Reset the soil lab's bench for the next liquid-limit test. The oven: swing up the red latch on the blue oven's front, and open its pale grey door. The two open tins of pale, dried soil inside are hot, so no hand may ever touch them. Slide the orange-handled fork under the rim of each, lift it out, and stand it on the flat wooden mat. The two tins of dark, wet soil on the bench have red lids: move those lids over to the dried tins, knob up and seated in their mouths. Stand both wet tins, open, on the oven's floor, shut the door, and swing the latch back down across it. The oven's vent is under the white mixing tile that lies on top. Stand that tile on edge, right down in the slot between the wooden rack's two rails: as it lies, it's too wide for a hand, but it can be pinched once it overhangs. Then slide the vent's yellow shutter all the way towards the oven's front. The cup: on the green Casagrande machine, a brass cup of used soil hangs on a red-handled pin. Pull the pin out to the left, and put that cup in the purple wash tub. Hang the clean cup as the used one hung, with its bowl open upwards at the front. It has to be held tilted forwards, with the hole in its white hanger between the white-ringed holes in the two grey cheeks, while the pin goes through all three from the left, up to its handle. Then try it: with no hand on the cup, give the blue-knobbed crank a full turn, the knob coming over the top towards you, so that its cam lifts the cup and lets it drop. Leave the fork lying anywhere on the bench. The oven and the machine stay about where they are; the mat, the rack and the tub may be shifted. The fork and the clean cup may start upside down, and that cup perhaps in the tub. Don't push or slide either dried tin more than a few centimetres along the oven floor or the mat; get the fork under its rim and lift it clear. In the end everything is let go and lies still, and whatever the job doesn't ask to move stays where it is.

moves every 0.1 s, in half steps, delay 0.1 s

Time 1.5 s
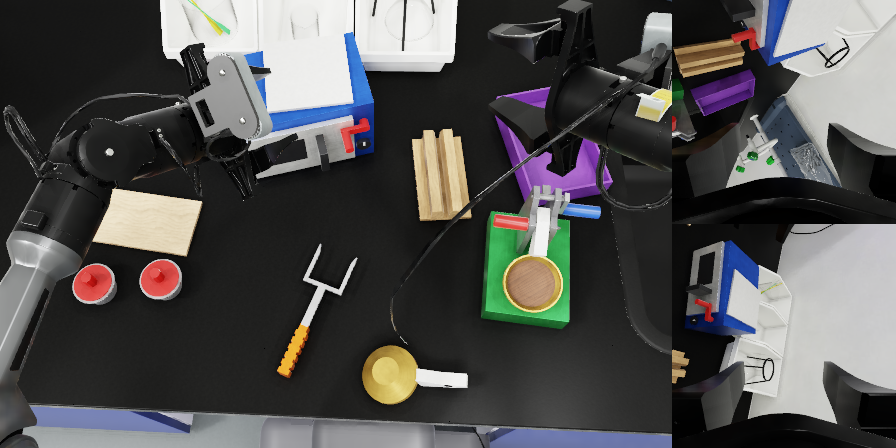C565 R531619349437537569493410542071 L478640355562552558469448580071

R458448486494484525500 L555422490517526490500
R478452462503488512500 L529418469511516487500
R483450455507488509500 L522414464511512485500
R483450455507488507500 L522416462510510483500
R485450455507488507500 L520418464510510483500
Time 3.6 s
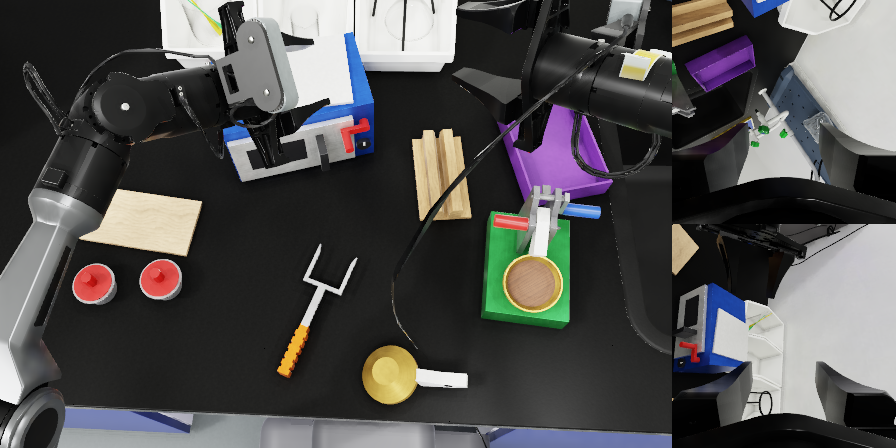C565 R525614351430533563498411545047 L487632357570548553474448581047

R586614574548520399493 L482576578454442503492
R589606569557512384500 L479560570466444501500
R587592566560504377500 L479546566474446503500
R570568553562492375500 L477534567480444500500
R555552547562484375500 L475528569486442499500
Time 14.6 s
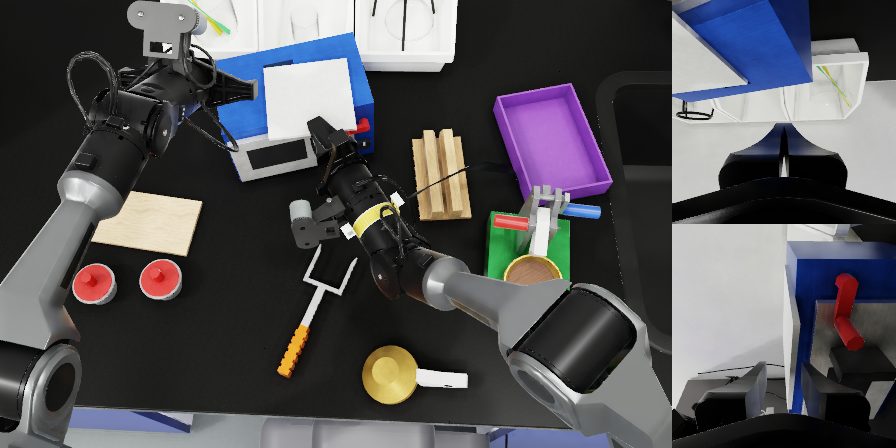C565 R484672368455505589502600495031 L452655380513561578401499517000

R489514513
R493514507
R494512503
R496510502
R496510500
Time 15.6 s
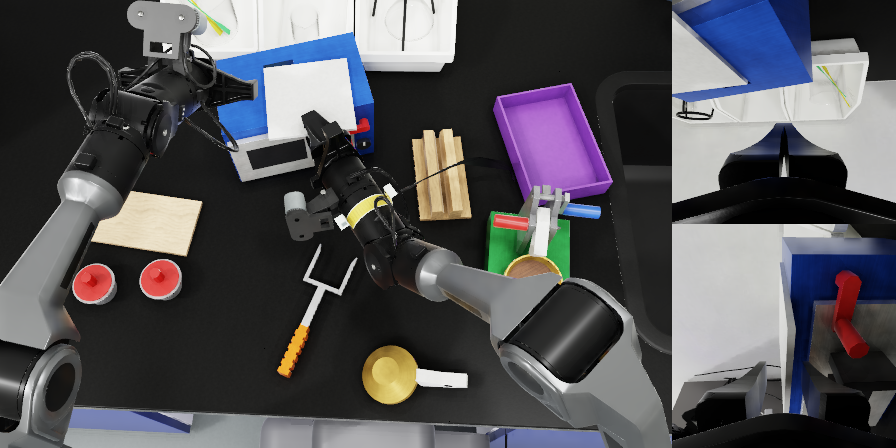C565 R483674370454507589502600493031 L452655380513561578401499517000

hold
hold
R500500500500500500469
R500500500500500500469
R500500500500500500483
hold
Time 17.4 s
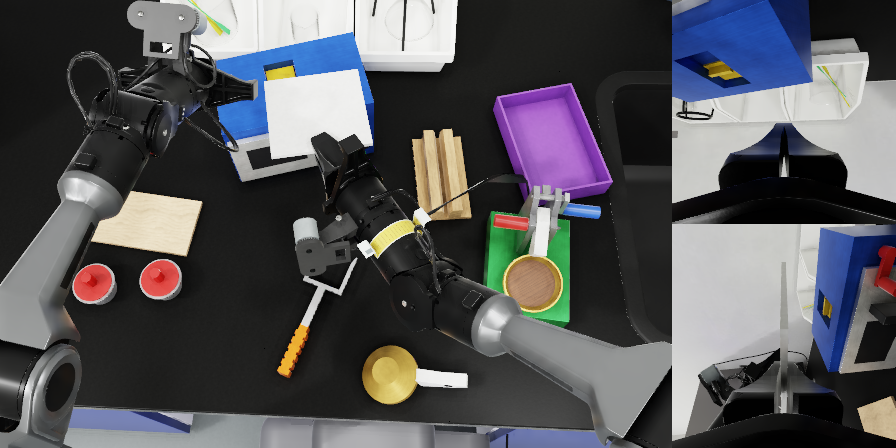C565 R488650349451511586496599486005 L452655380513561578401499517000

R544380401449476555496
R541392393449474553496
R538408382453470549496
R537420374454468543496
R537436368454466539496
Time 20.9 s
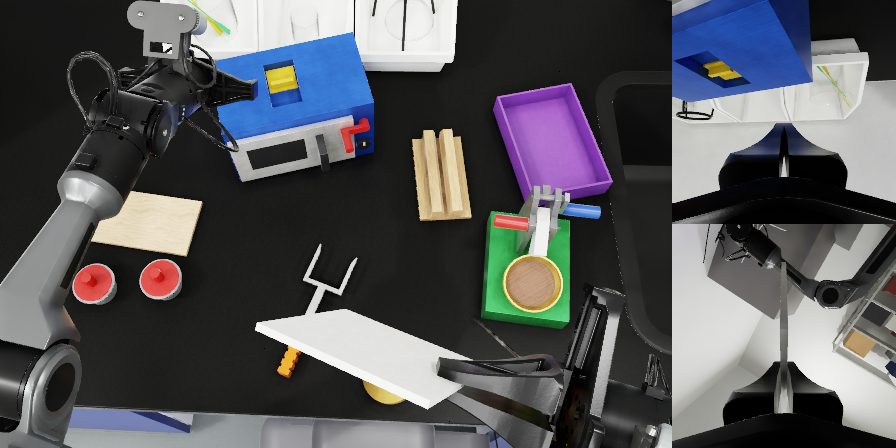C565 R509596270405492530469545416005 L452655380513561578401499517000

R475502507497504512496
R490502503
hold
R501500492506498497496
R501502490508496495496
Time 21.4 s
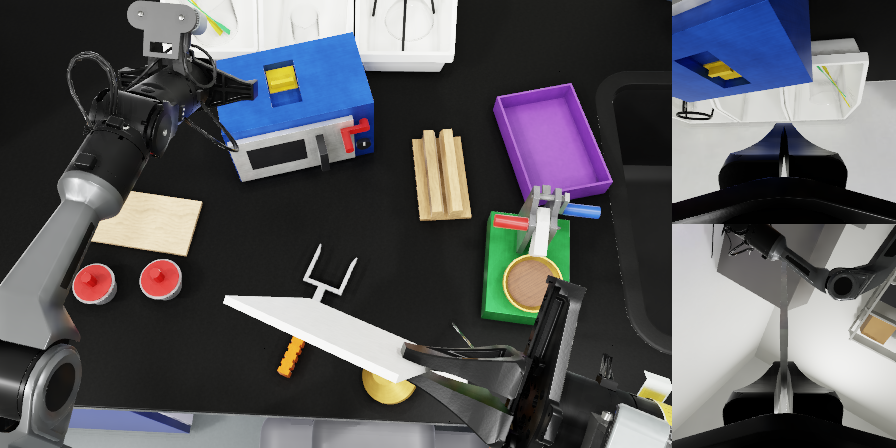C565 R504596273407485533464538415005 L452655380513561578401499517000

R501502490508496495496
R501502490506496495496
R501502492506498497496
R500502496
hold
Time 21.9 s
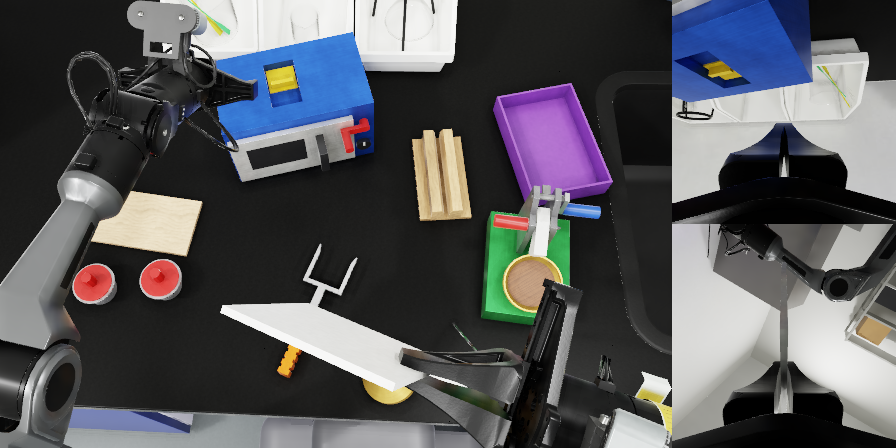C565 R504597272406486532465540415005 L452655380513561578401499517000

hold
hold
hold
hold
hold
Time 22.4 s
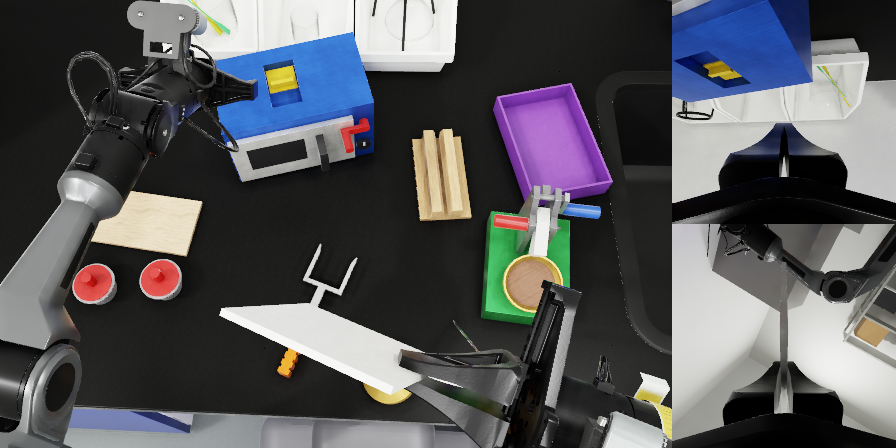C565 R504597272406486531466541415005 L452655380513561578401499517000

hold
hold
hold
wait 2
R496500502501494492496
R491500507504488483496
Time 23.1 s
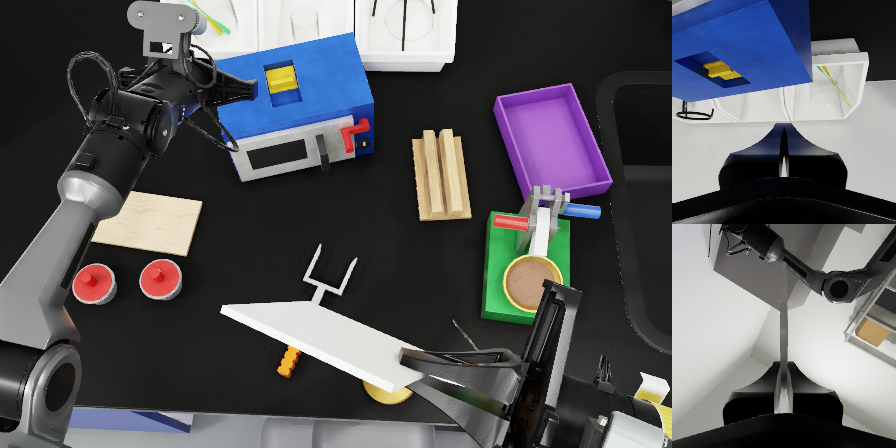C565 R504597272406486532465541416005 L452655380513561578401499517000

R492494501508482479496
R491490495510476479496
R499486490512474481496
R505482489515472484496
R513480485517470486496
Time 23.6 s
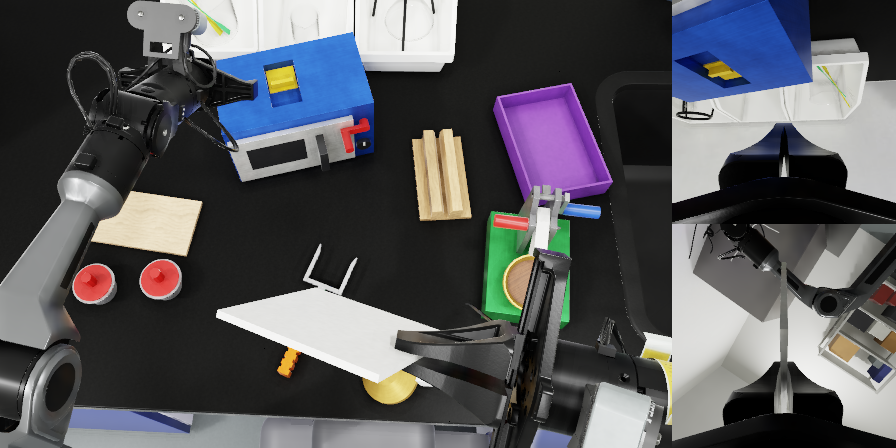C565 R504597275403499524480553418005 L452655380513561578401499517000

R518478482517468488496
R514480478510476495496
R506482479502482502496
R498482482495488509496
R497480488493492511496
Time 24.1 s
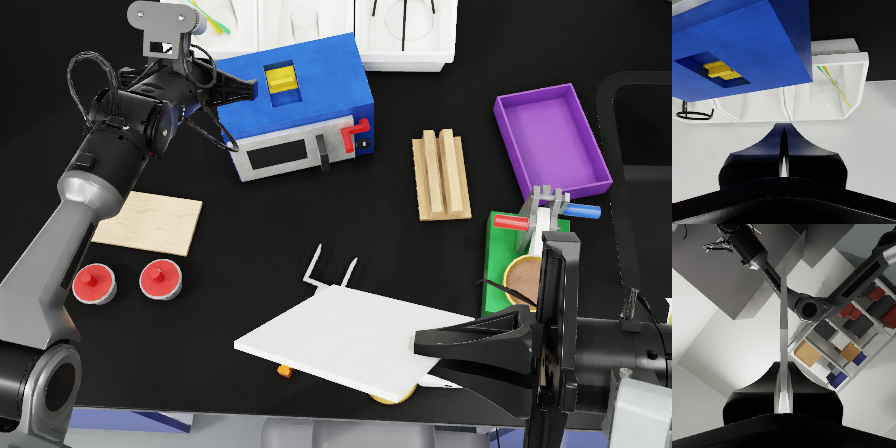C565 R507597274401509513496564423005 L452655380513561578401499517000

R497480490491492511496
R497482490491492511496
R497482490493494509496
R497488492495496507496
R500492496496496504496
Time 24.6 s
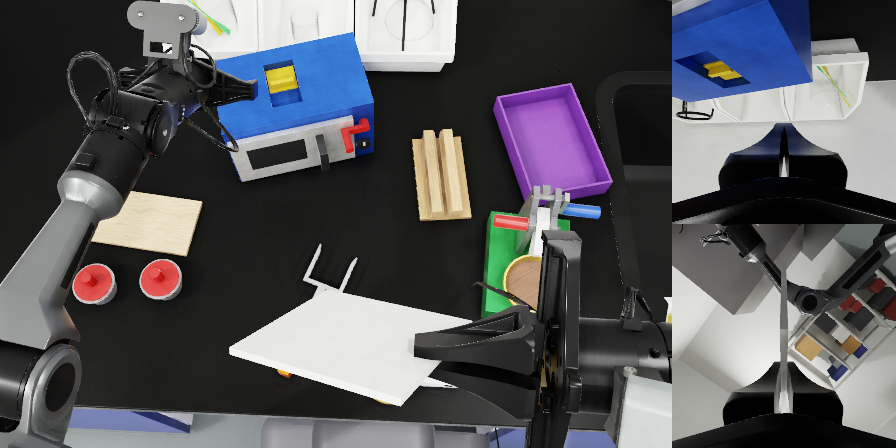C565 R506595273401506511496563422005 L452655380513561578401499517000

R500496496
hold
hold
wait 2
R498502520482510504496 L509478487501500488500
R494504543463518510496 L519454474502500476500
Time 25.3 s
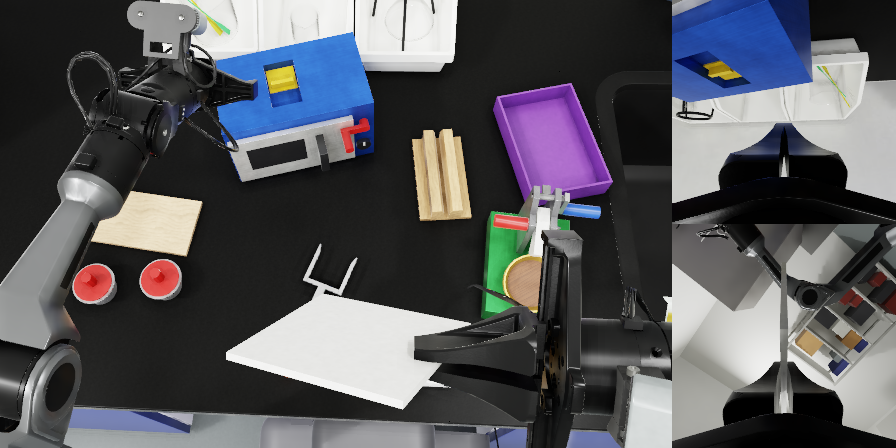C565 R506594273401504509496561421005 L452655380513561578401500517000

R493510573438530518496 L537412446502500456500
R494520597420540522496 L548376423502502443500
R497526609410544529496 L557358406502508438500
R501528610411546533496 L562354399504514435500
R509534606415546537496 L566356397506520437500
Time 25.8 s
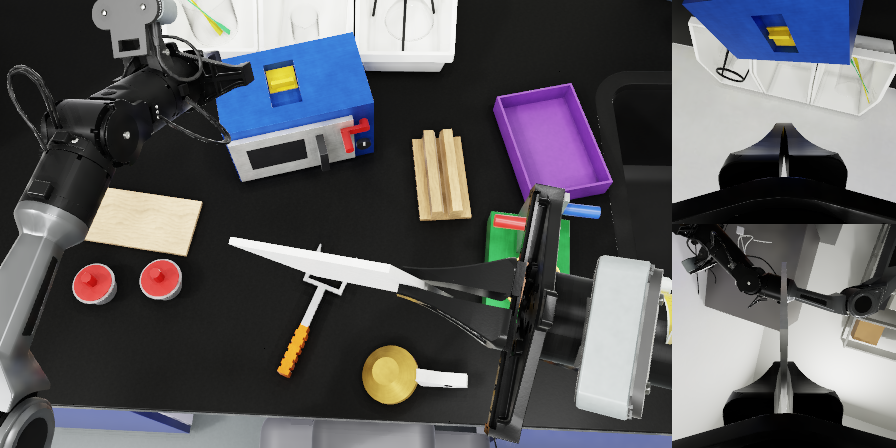C565 R505596288404499529471516406005 L459637368530554579406530516000

R514536601417546539496 L566358395506524441500
R524536594422546544496 L563364389506526443500
R529534586426548548496 L561366385507530447500
R534536579431548551496 L560372379507534449500
R539536572435548555496 L560378377507536451500
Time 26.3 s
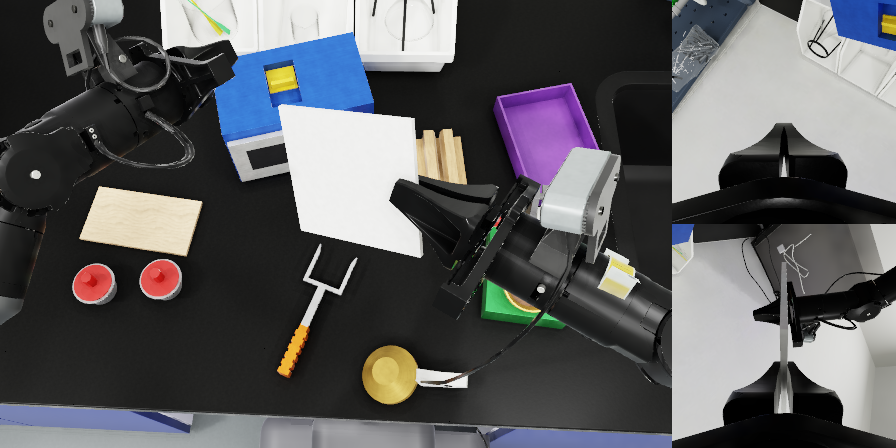C565 R507605310420500560449448432005 L470609347558532575427562530000

R549538565444550558496 L586406379498548456500
R557536563450554561496 L615434382490560463500
R557530548461550556496 L643462379483574470500
R554520537473544551496 L654478376477580474500
R534498515494526525496 L651482368475584474500
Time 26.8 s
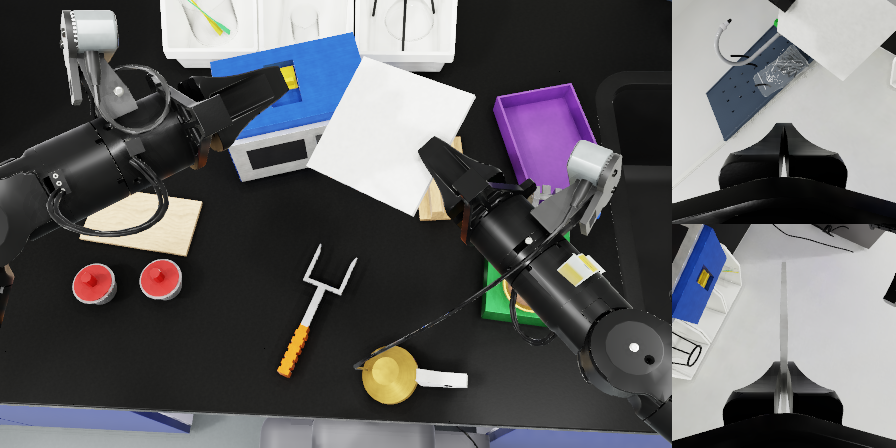C565 R516618325448506585470405488005 L487592323584515552457577547000

R518480498509510505496 L647484361472586477500
R505468489519500492496 L629478348472588477500
R501466486523496486496 L616472335472590477500
R498466484522494484496 L595466324473592475500
R498464484524494481496 L580460317471592475500
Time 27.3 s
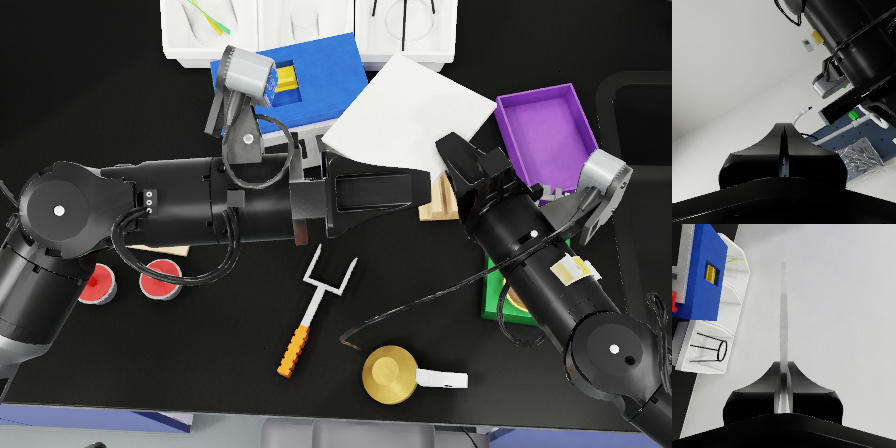C565 R519621328456508590483402500005 L511589296600506502493587548000

R499466486522494484496 L557462346476578478500
R501470488519496486496 L538466376478564482500
R499478492515496488496 L518476422484542485500
R497488494509498491496 L509484453487528489500
R498494498505498493496 L503488472489520493500
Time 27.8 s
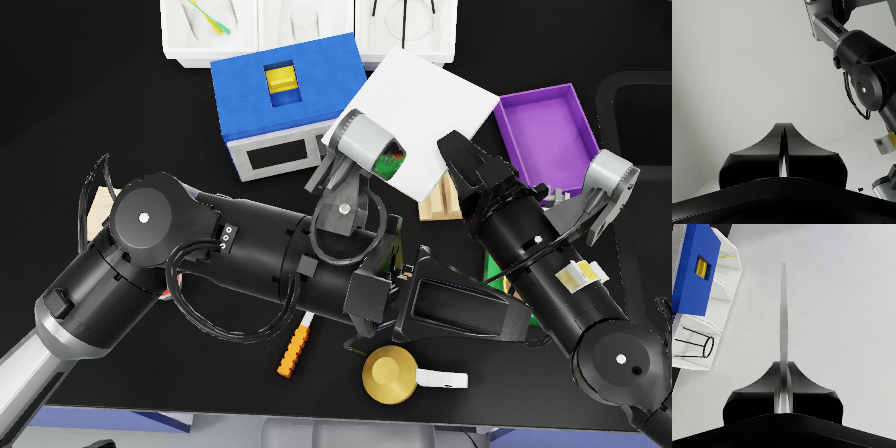C565 R519617326455503589477403492005 L521584274594496467517591538000

L504492478489518495500
L502492478489518495500
L502492478489518495500
L502492480491516495500
L499490486493512495500
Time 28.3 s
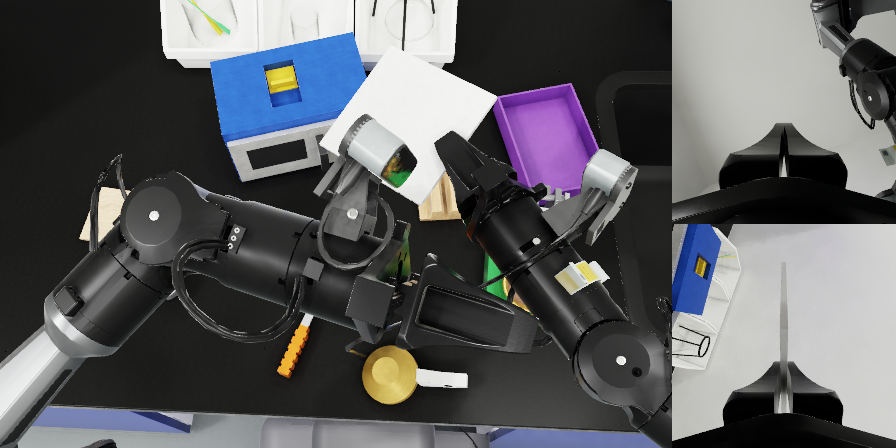C565 R518617326454503589475404490005 L522584272593494463519592535000

L497490490498506496500
L497494494
hold
hold
hold
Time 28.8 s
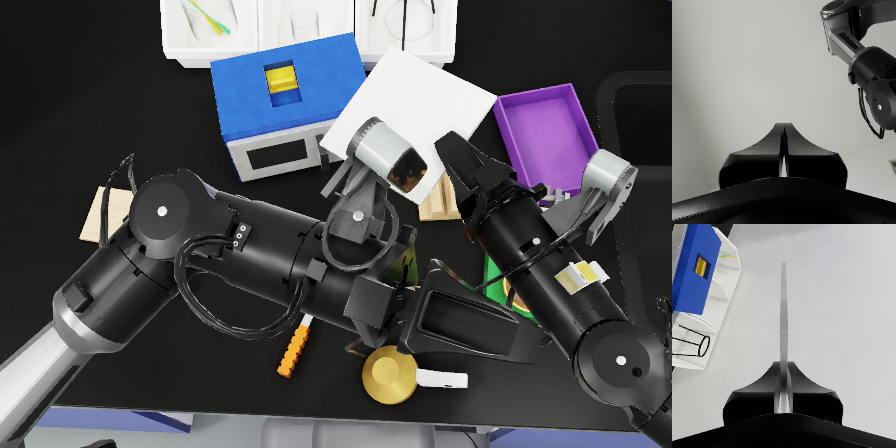C565 R518617326454503589475404490005 L522583270591492460522592532000

R511528531500496478496 L483512530505484508500
R522560560498492456496 L464526560510468515500
R521594588491478435496 L434544603515442527500
R514620603484466423496 L415560635518424534500
R510616603476460420496 L403566657518414538500
R512602599470460423496 L396566667516412541500
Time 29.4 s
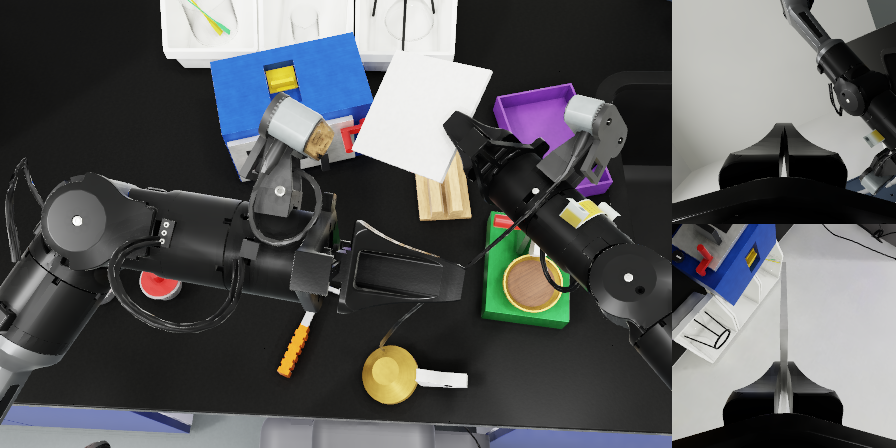C565 R523631341448524582443419488005 L511588284599506486501590544000

R513588589466472421496 L391564670512412539500
R514580581464484419496 L385564672510412539500
R520572574467502415496 L387564670508416539500
R523566572473512410496 L387566670506420540500
R518558556480518426496 L405574670502430542500
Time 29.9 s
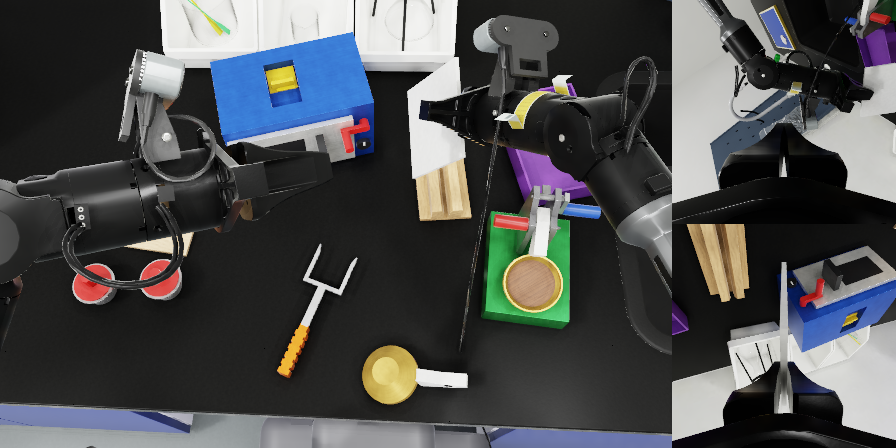C565 R528653359468574559406468489005 L490601312587533536454579540000

R514552543484518443496 L423580671500438544500
R504536524489512471496 L441590673501446546500
R501522514493508491496 L449592670503452548500
R496500504 L454588665507458548500
R492482501505502508496 L454582661509460549500
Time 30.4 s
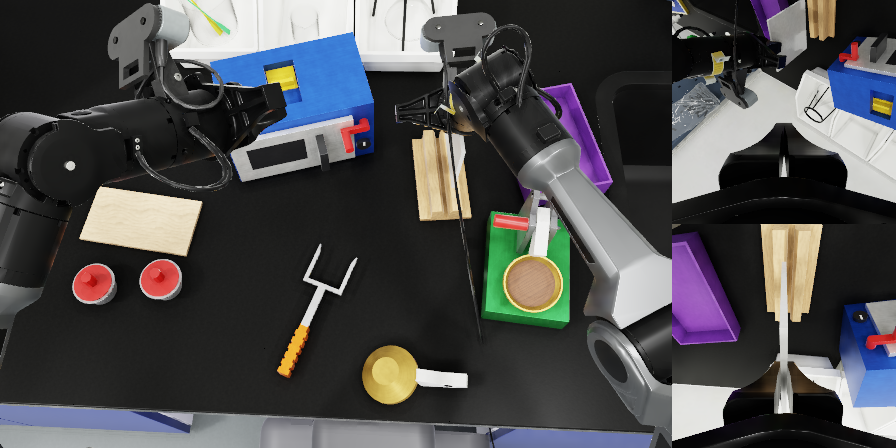C565 R531667366501588548400502497005 L480621340557560556422561515000

R492474499507502509496 L454574659515464551500
R492472499507502509496 L452568658519466552500
R494472499507502507496 L451562656523470552500
R494472499507502507496 L453556655527474552500
R494474497507502507496 L459552651530478553500
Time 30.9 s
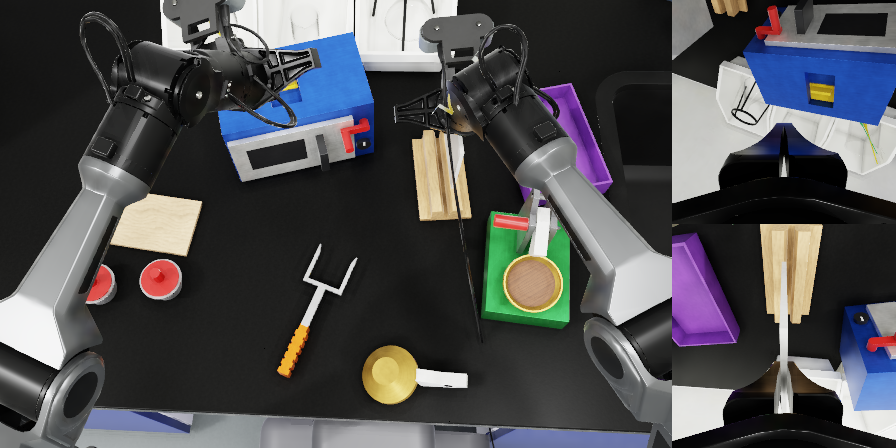C565 R531667366501588548400502497005 L475645368525576560405532498000

R494478499507502507496 L465548648533482553500
R496486498505502506496 L471530628533488547500
R496496500 L475508609534492541500
R498504500 L475470573533496527500
R498504500 L474440545532498519500
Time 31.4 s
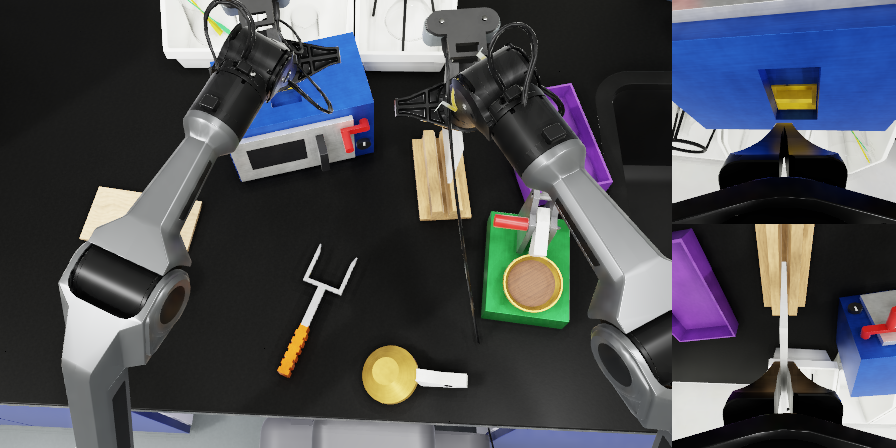C565 R530664366499587550400499499005 L474668390499578562400505492000

L475422529531498513500
L474414525531498511500
L474418523529498509500
L474420523529500509500
L476428519525500510500
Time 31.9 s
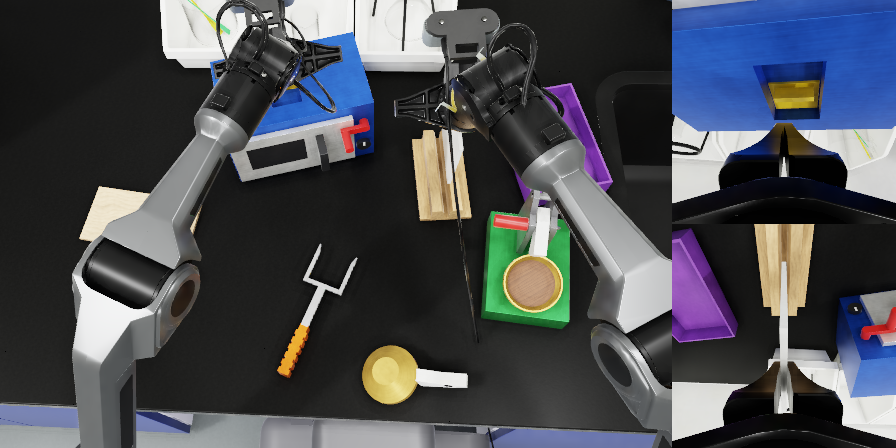C565 R530664366498587550400499499005 L474668392497576565400503492000

L477442514519500510500
L479466510513498511500
L485486508507498509500
L490496505503500506500
L496502500
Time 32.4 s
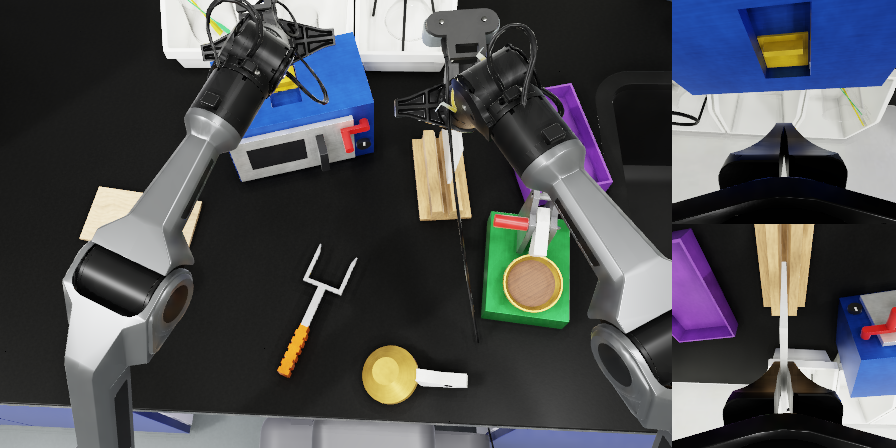C565 R530664366498587550400499499005 L471659395495569572400501492000

hold
hold
R498508500 L498510500
R498514500 L498520500496500500500
R498530500 L496542502492500501500
R498542502 L494562503488498499500
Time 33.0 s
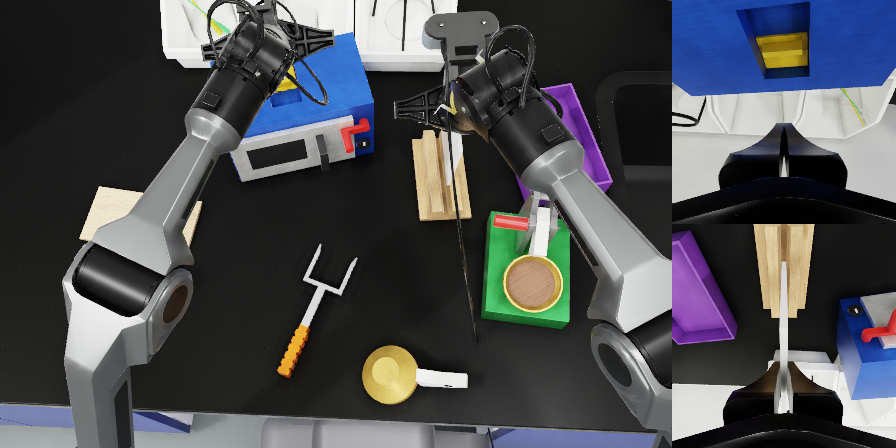C565 R530666366498587550400499499005 L472660395495569572400500492000

R498544504498498498496 L494578503486498499500
R501540506494498499496 L498590502484498500500
R503538508490498497496 L498590500484498498500
R505544508486498497496 L500584498486498497500
R511542507484498504496 L502564484485498495500
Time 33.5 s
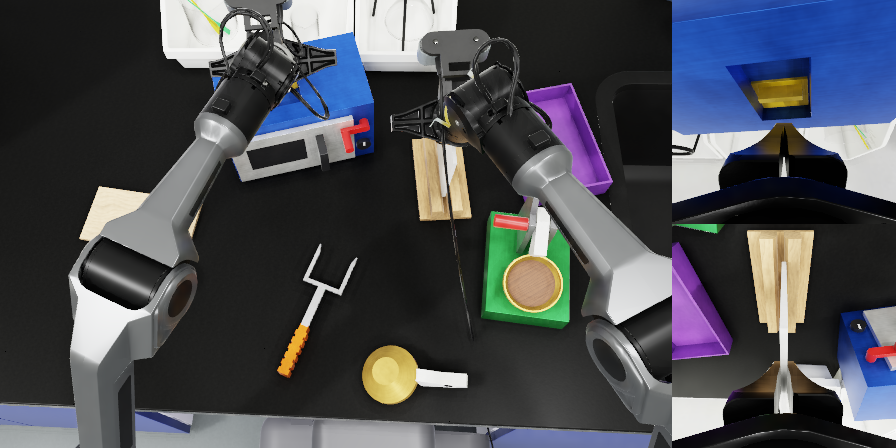C565 R529674366498588547400498498005 L472671395494573568400498493000

R517538506485500510496 L505548471483498496500
R519532504487500513496 L506534461481496496500
R517530504487498513496 L505534451478496496500
R514524503491498511496 L506536443476496498500
R510520501493498509496 L508538439474496499500
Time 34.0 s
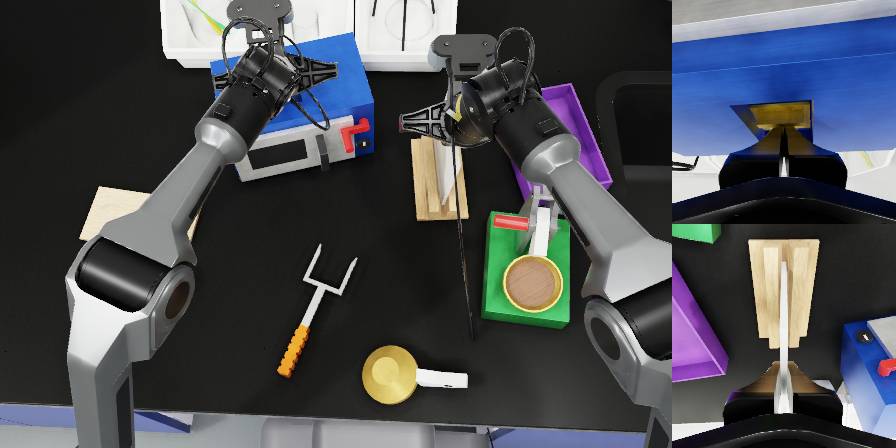C565 R531680368492591540400491499005 L472675392496576564400500493000

R508514499494498505496 L508538437472496501500
R506510499 L508540437472496501500
R504508500 L508540443474498501500
R504508500 L507542445474498501500
R504508500 L509536451478500502500
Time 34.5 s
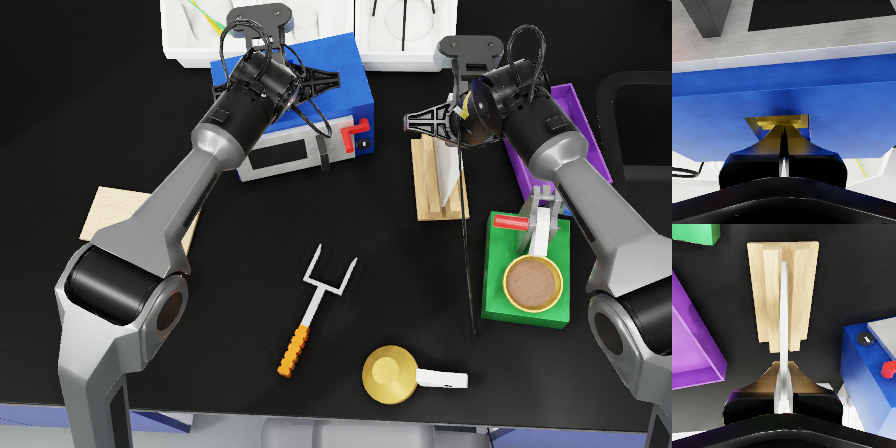C565 R532681368489592539401489499005 L473674386496580560400501492000

R504508500 L508528455480500504500
R504506500 L509496455490504505500
R502506500 L509464455499508506500
R502506498 L526466443504502479500
R502506498 L540474438507494453500
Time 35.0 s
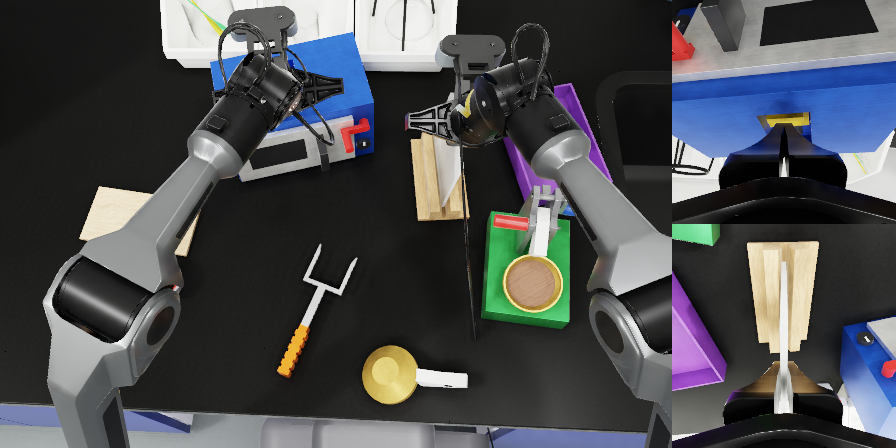C565 R532681368488592538401488499005 L474669380498580560400502495000

R502506498 L561508425506484421500
R502504498 L580532418502478399500
R502504498 L587556427499480414500
R502504498 L585570443498486436500
R502504498 L569566465496492464500
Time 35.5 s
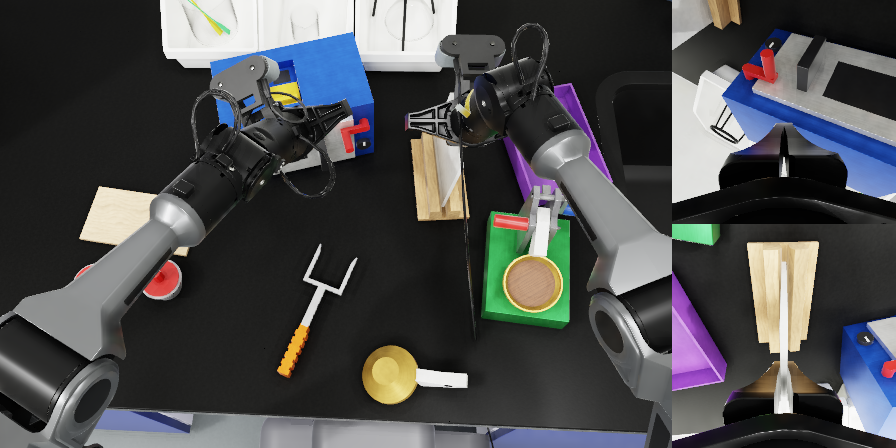C565 R532681368488592538401488499005 L485670365527569567413547486000

R502504498 L550560479496496482500
L529542491495498492500
L516538494494498497500
L508536497492500499500
L506536497492500501500
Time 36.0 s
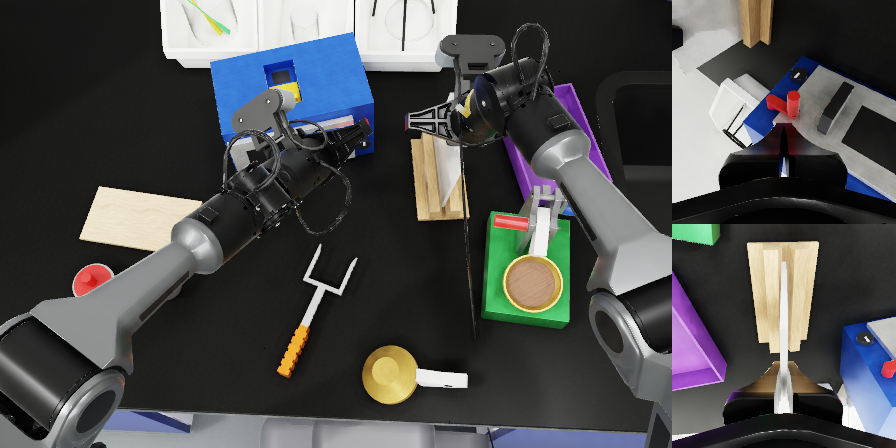C565 R532681368488592538401488498005 L492674362533564569420558485000

L506534497492500501500
L506536495492498501500
L504530496492498501500
L504518498
L502506500
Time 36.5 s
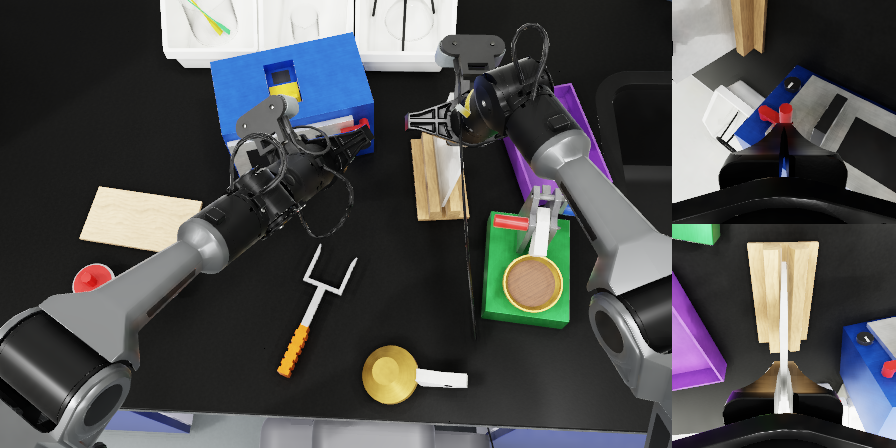C565 R532681368488592538401488498005 L492678362533566567419557484000

hold
hold
hold
hold
R500494496506500499514 L500498500500500500530
R501486492512500499512 L498498500500500500530
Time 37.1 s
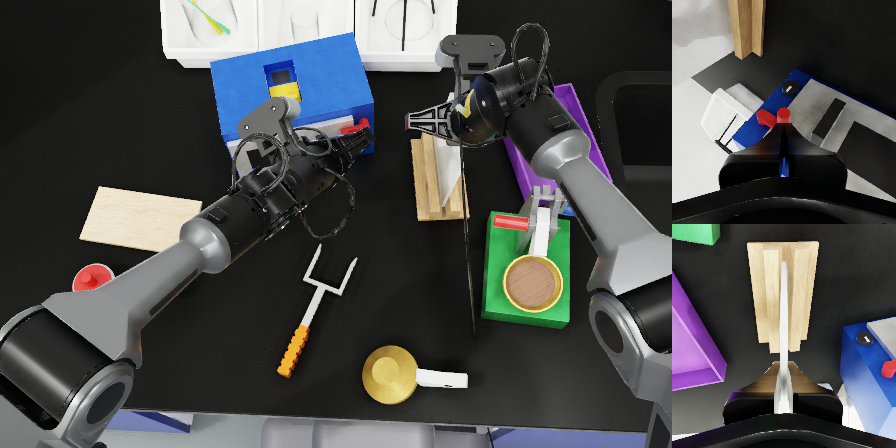C565 R532681368488592538401488498006 L492678361533567567419556483004

R506452475532498497509 L500500504500500500521
R503398470557498502500 L503504508
R526376439557492502500 L506514523
R547382413544486502500 L512526535
R567402389530480499500 L516522539502498498500
